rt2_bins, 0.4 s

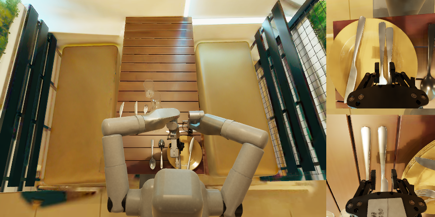R 417 -117 55, 1 0 -100, -100 -7 -1, 28. L 260 -43 97, -49 -20 -85, -5 98 -20, 18. Camera 68 54 1231, 39 0 -92, 4 -100 1

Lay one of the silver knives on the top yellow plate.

0 128 128 128 128 128 128 151 129 128 134 128 128 128 190
